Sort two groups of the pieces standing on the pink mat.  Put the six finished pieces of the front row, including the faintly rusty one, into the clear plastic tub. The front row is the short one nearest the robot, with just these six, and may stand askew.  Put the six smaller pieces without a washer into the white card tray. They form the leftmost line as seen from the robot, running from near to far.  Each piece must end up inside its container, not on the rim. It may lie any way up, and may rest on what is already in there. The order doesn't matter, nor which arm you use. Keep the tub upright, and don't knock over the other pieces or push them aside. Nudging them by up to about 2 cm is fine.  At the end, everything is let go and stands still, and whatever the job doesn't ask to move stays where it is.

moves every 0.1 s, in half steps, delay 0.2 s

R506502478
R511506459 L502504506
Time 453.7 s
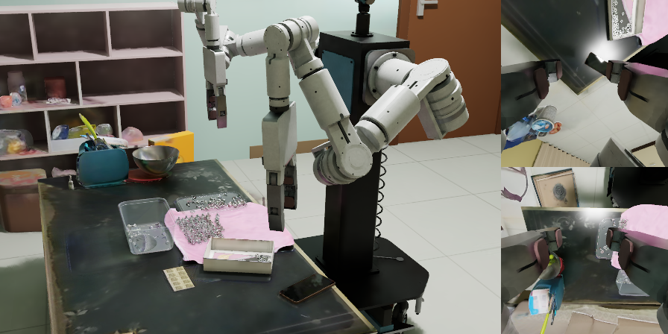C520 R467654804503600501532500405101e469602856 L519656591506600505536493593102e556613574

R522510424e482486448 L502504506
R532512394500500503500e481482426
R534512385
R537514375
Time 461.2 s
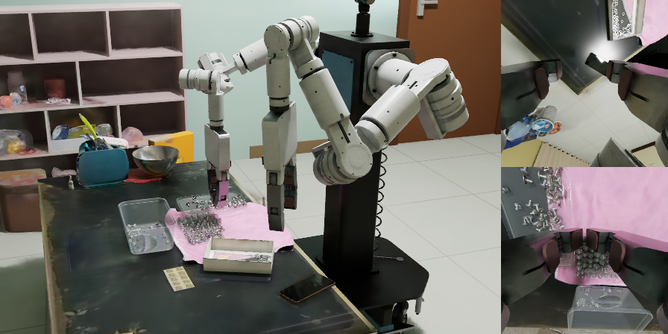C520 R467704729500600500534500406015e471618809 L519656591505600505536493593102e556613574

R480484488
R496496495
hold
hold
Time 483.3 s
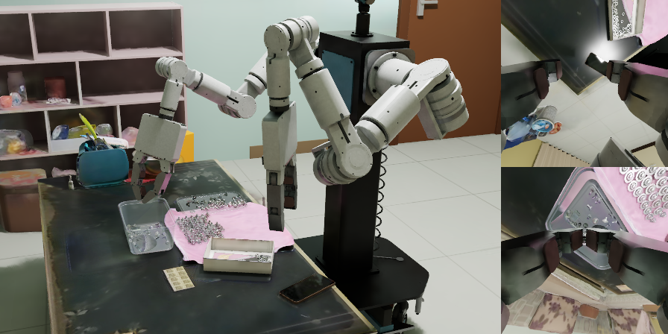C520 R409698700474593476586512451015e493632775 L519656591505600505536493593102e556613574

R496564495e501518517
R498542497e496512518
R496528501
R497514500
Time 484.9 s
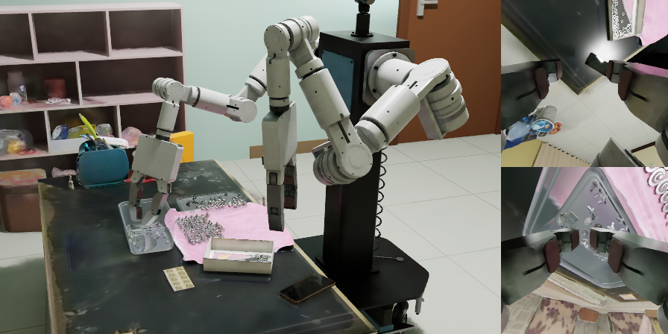C520 R409705700475594476587511451031e492634777 L519656591505600505536493593102e556613574

R543406510507474502540
R562448505510458503540
R578486503511444501530e481504530
R584506503514440502509e483506534
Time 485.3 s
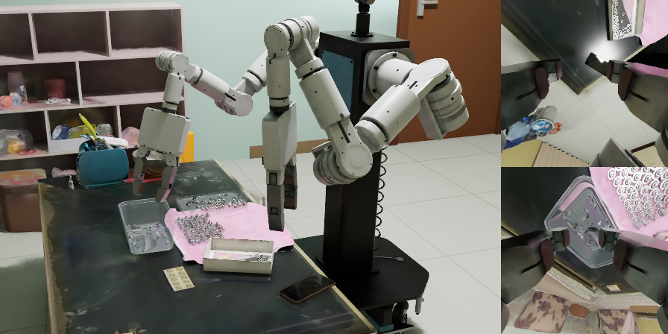C520 R419686701478594475595514471092e489630778 L519656591505600505536493593102e556613574

R581512506515438503500
R584514503514438502500
R584512503514438502500
R585514502514438502500
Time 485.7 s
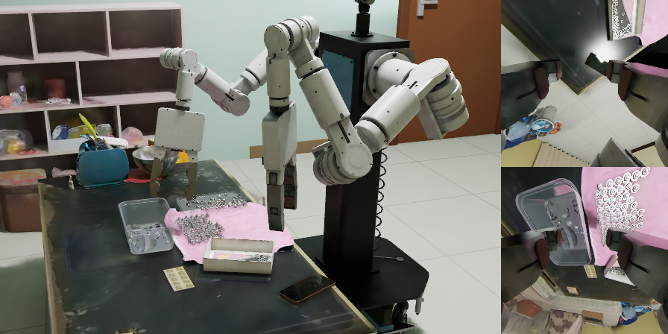C520 R439689702489597478597515520101e487630782 L519656591505600505536493593102e556613574

R587514501514440502500
R587512501514438502500
R587512501514438502500
R585512502514438502500
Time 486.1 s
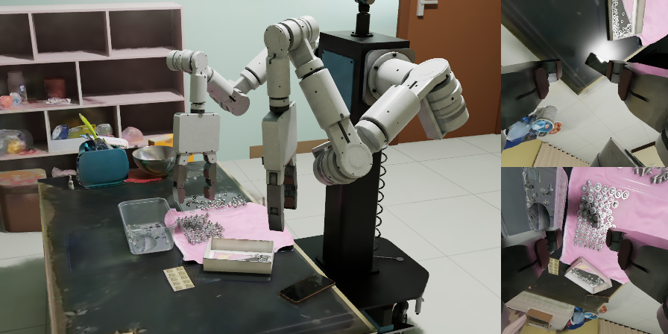C520 R457691702497599485576512564101e487630781 L519656591505600505536493593102e556613574

R587514501514438502500
R584514500514440502500
R583512499514442502500
R557522499508458501500
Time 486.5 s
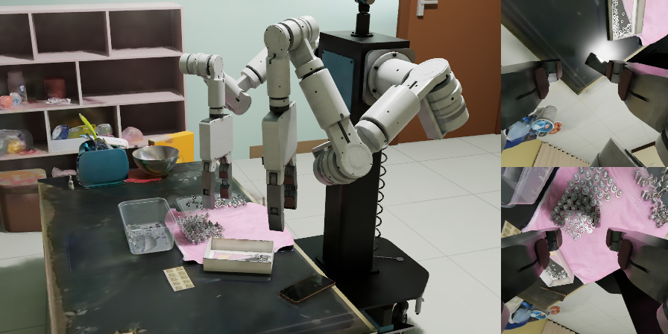C520 R476695703500600495537504593101e489628778 L519656591505600505536493593102e556613574

R533534500506474501500e501500502
R510548503503488500500e496506511
R491554505
R491542505
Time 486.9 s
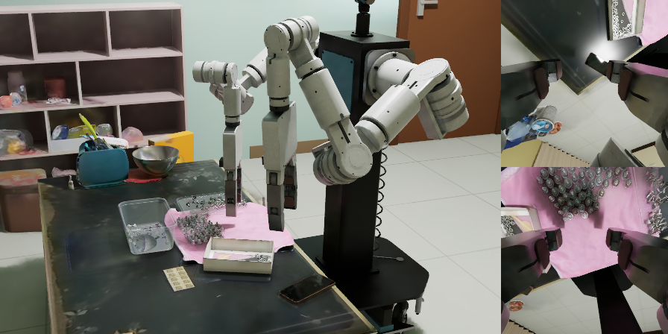C520 R485701702500600500515500599101e490628776 L519656591505600505536493593102e556613574

R495528504
R498514501
R498504501
hold
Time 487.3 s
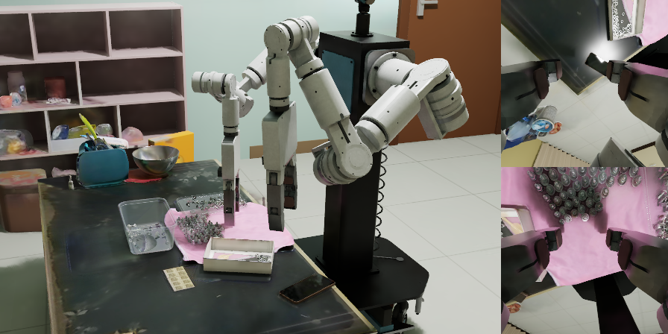C520 R484708703500600500515500599101e490630778 L519656591505600505536493593102e556613574

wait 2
R502506503500496500460
R502512506500492500460
R498518504501494502464
R494522502501498502470
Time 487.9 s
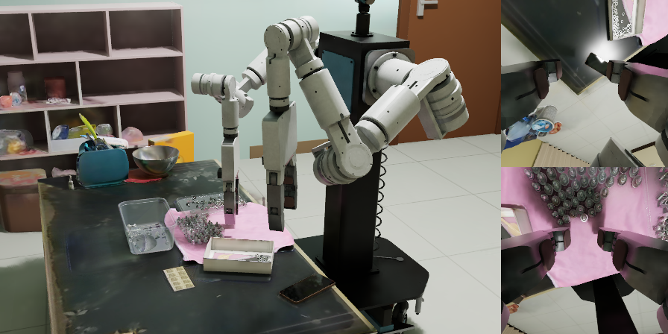C520 R483709704500600500512500599060e490631779 L519656591505600505536493593102e556613574

R496526501500500500505
R496528501
R494530502e495502509
R494530502e495500509
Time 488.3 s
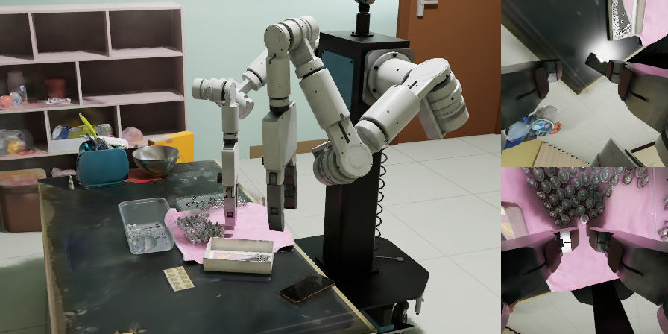C520 R483714703500600500511500599031e491633780 L519656591505600505536493593102e556613574

R492522503
R498514501
R491508502
R486504501
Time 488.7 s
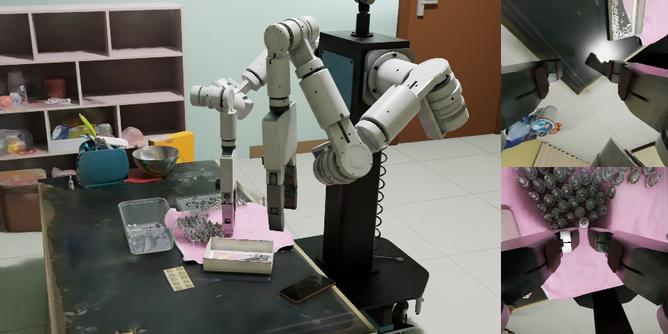C520 R481719704500600500511500599031e490634782 L519656591505600505536493593102e556613574

R487502503
R488500501
R493500501
hold
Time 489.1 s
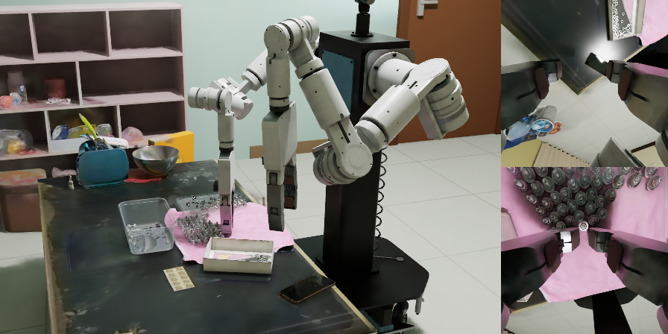C520 R479720704500600500511500599031e490633782 L519656591505600505536493593102e556613574

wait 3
R496500501
R493500501
R496500501500500500491
R497500500500500500491
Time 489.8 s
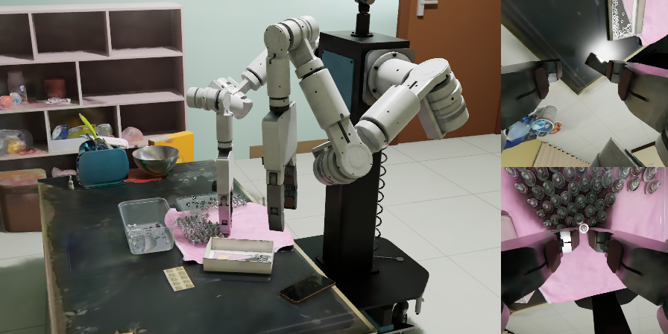C520 R478720704500600500511500599030e489633782 L519656591505600505536493593102e556613574

R499498498500500500496
R500498500
hold
hold
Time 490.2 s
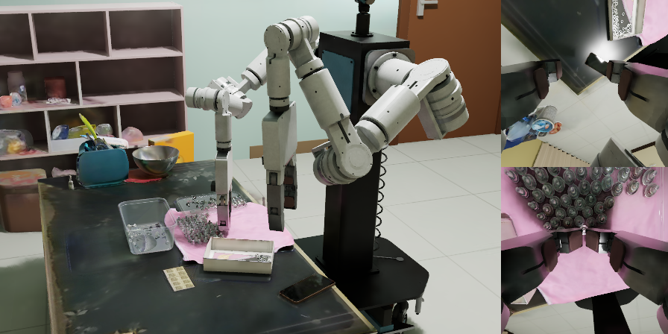C520 R477720704500600500511500599015e489633782 L519656591505600505536493593102e556613574

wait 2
R506496498
R512492499
R510472500
R509452498
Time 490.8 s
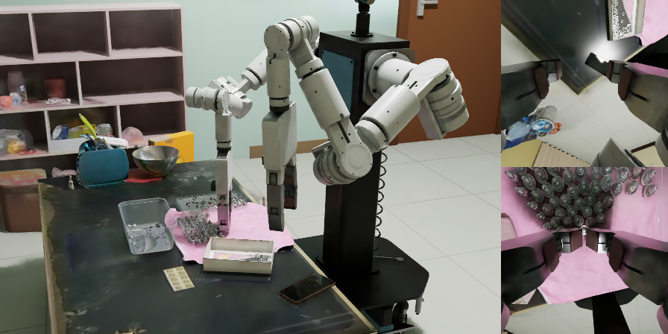C520 R478719704500600501511499599014e489632782 L519656591505600505536493593102e556613574

R501422489
R499400483e482436471
R498428481e487448477
R497462487
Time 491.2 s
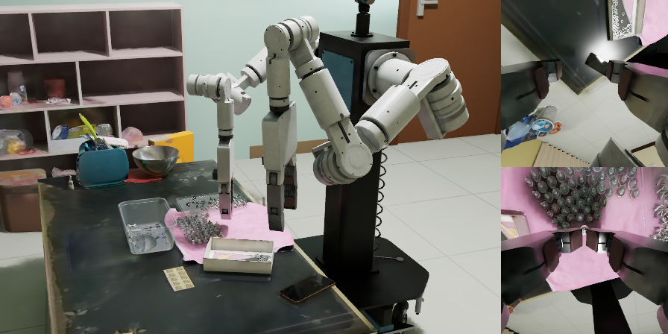C520 R480704703500600501511499599014e488627779 L519656591505600505536493593102e556613574

R502484493
R500496497
hold
hold
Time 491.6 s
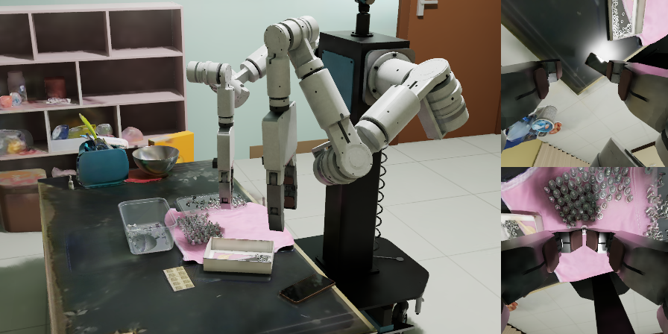C520 R479699701499600500511500599014e486621776 L519656591505600505536493593102e556613574

R479496496498494501500
R458492492496490505500
R422486487493482513500
R394482481491474517500
R381480481489472519500
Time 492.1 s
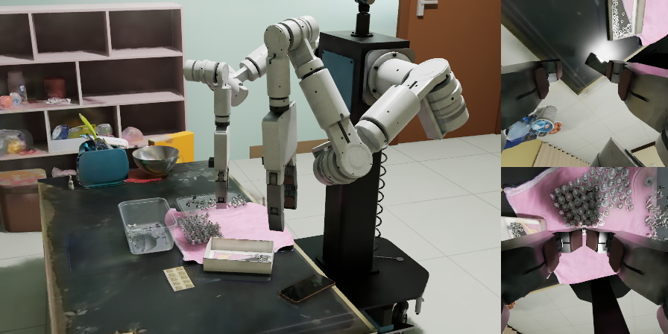C520 R471697699495600497501503600014e484619778 L519656591505600505536493593102e556613574

R378478481489472519500
R376478485489472519500
R378480483489472519500
R382500483491474517500
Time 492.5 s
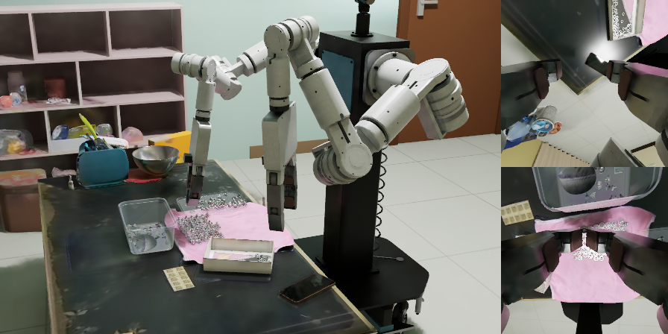C520 R444693694483597485477510597014e478615785 L519656591505600505536493593102e556613574

R391518481492476516500
R424560483495486509500
R453598486498494504500
R479592489
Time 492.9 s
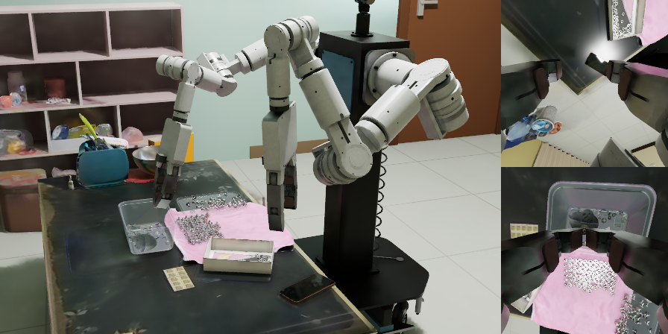C520 R421697689475593475460513591014e476616790 L519656591505600505536493593102e556613574

R495572494
R498548494
R498532497
R499514498
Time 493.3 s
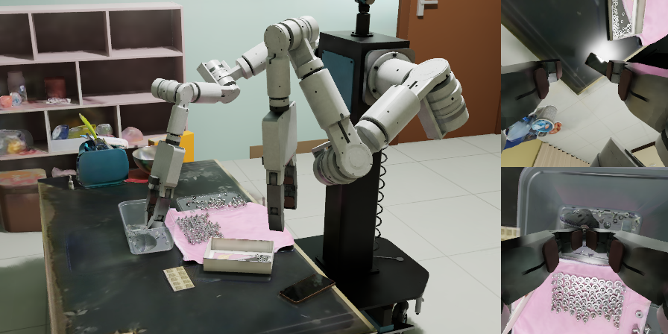C520 R418713687475593475459513590014e478621790 L519656591505600505536493593102e556613574

R500504500
hold
hold
R502500499500500500519
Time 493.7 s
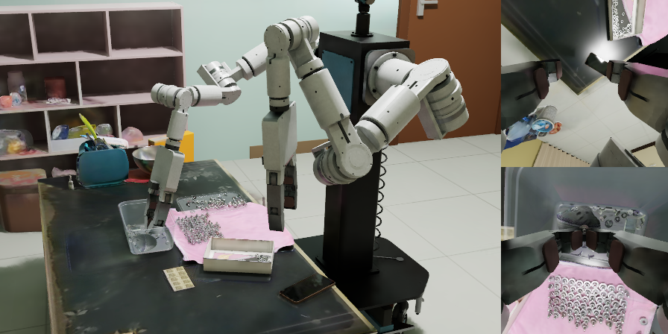C520 R418715687475593475459513590014e479621789 L519656591505600505536493593102e556613574

R503498500500500500519
R500496500500500500505
R498496501
R502476503
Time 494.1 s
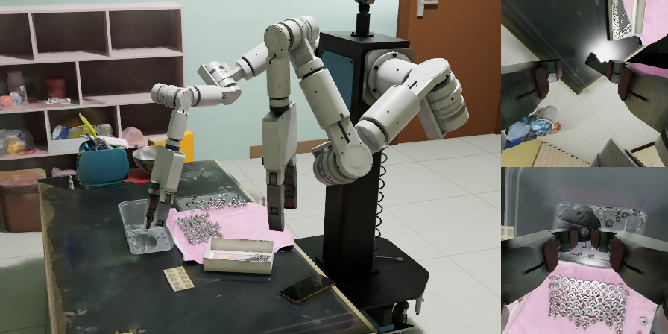C520 R418715687475593475458513590034e478621789 L519656591505600505536493593102e556613574

R505456506
R510422510
R518394516
R541404529503496498540
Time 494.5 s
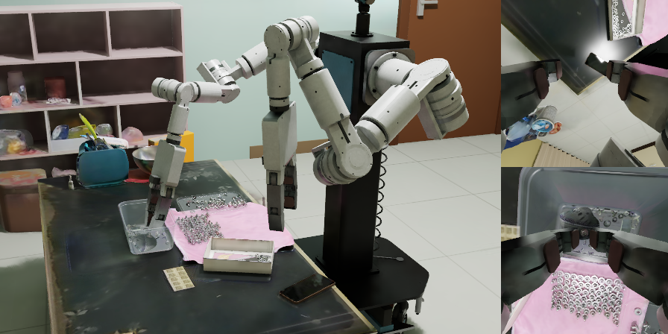C520 R420706688475594476458512590031e477618791 L519656591505600505536493593102e556613574

R565424541508492494540
R587460549511488491540
R602490553514486489531
R605504557516486488510
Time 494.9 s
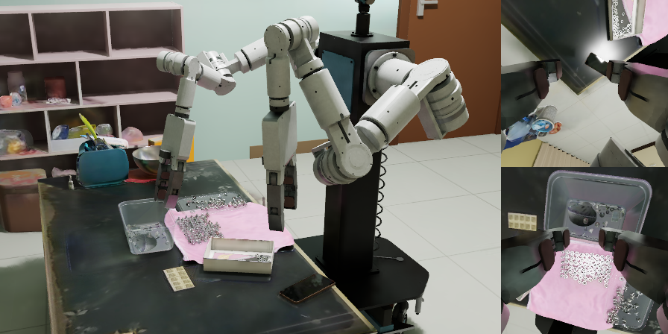C520 R434689696480596479453510588091e474614793 L519656591505600505536493593102e556613574

R607506556514488489500e507522502
R608508558515488491500e510526497
R609510555514486489500
R603510551514486489500
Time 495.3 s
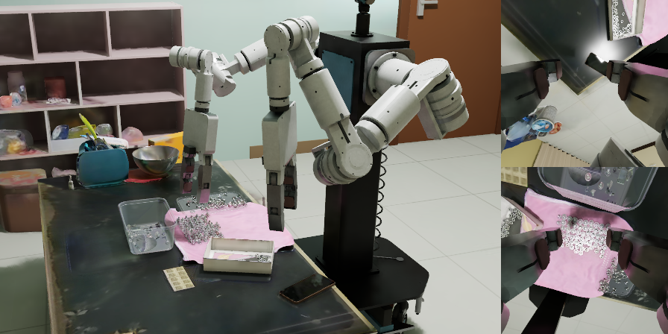C520 R458691710491599490446503584101e474616794 L519656591505600505536493593102e556613574

R597512549514488489500
R562538530509492493500
R529562511505494496500
R511562501
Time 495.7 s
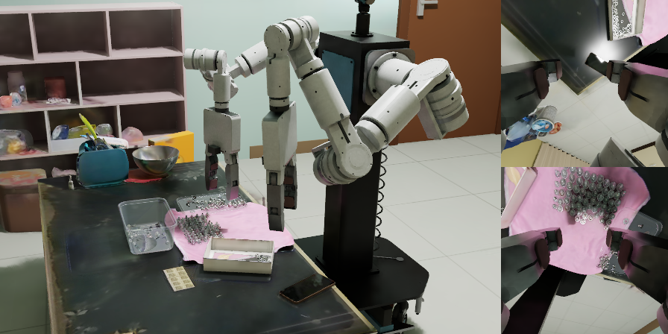C520 R477695719499600499439500579101e476621794 L519656591505600505536493593102e556613574

R498558497
R495542496
R497528500
R499514498
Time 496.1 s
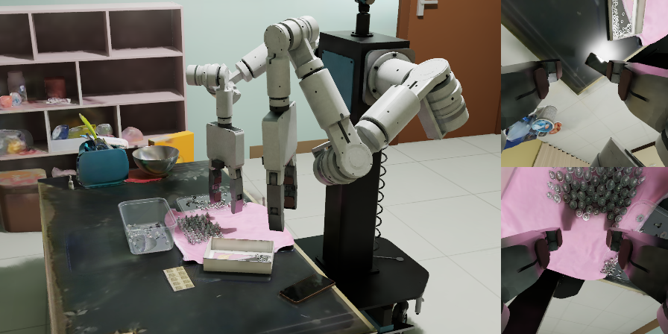C520 R478706719500600500438500578101e478626795 L519656591505600505536493593102e556613574

hold
hold
hold
R497506502500494500460
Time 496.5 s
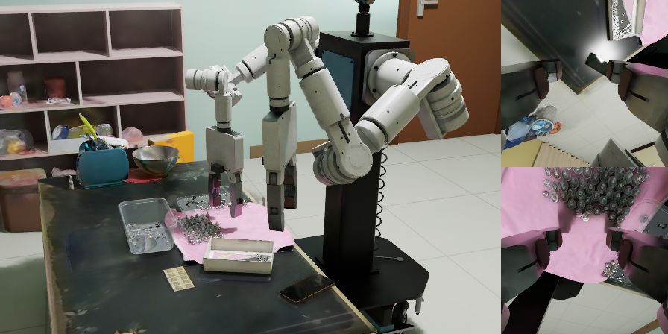C520 R477708718500600500438500578101e479627795 L519656591505600505536493593102e556613574

R492510503500488500460
R493518501500494500466
R496522498500500500470
R496526498502500499505
R496528498
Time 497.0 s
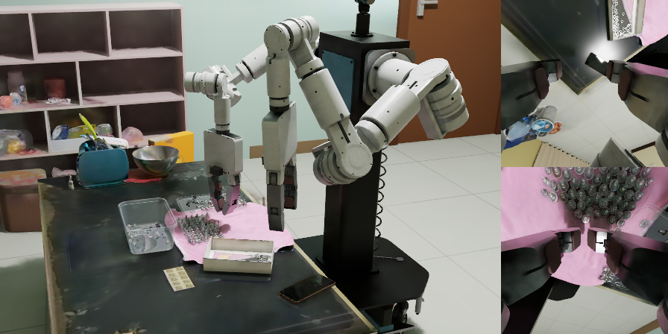C520 R476711718500600499434500575031e479628796 L519656591505600505536493593102e556613574

R496528498
R496530495
R498522497
R500514500
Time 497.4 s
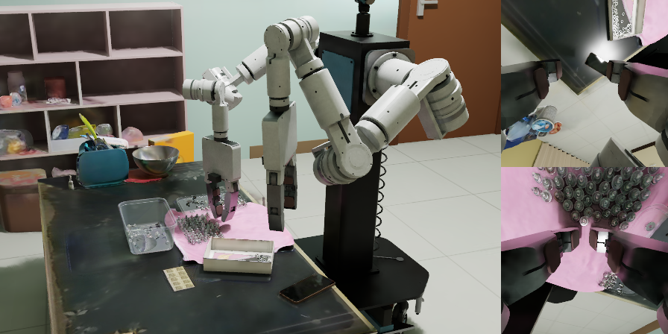C520 R475718718500600500434500575031e480630796 L519656591505600505536493593102e556613574

R495508494
R490504490
R491500492
R492500493
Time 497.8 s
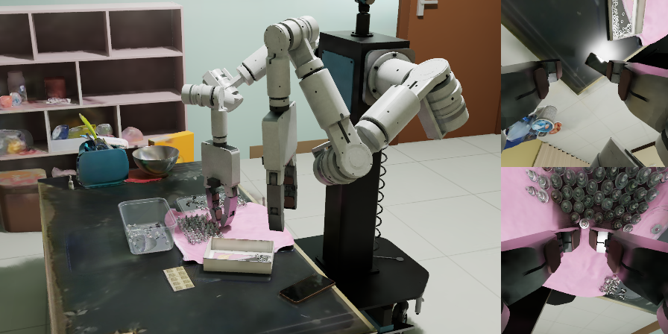C520 R474720717500600501434500575029e480630796 L519656591505600505536493593102e556613574

R496500495
R500500500
R500500500
R498502497
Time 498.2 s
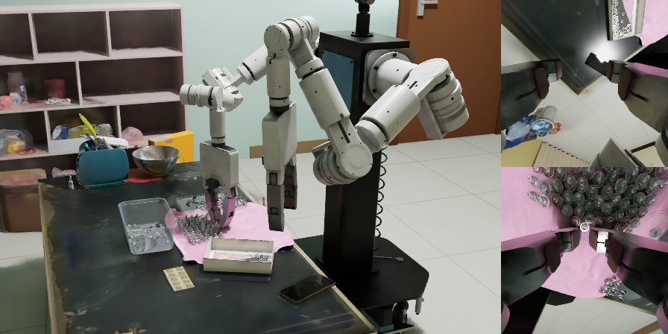C520 R473720716500600500434500575031e480630795 L519656591505600505536493593102e556613574

hold
hold
hold
R496500498
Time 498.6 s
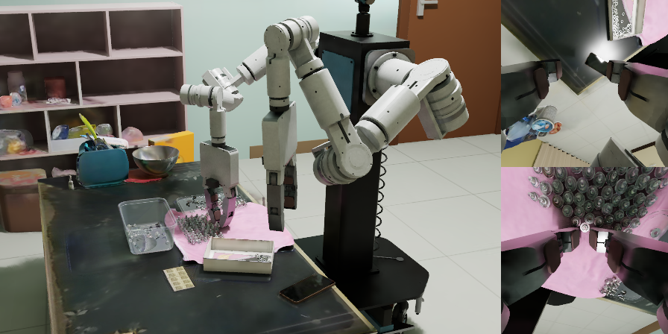C520 R473720716500600500434500575030e480629794 L519656591505600505536493593102e556613574

R495498496
R498498497
hold
R499500498500500500492
R498500497500500500492
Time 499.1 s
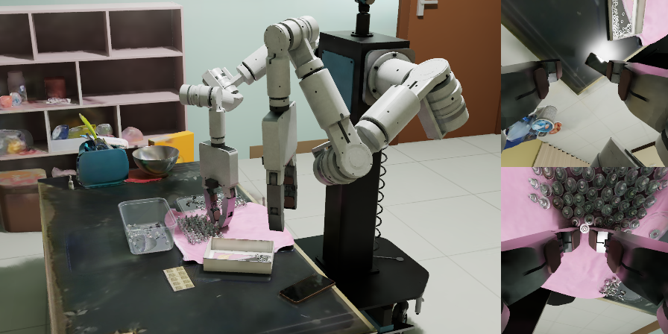C520 R473720715500600501434500575029e480629794 L519656591505600505536493593102e556613574

R499500498500500500496
R500500500500500500495
hold
hold
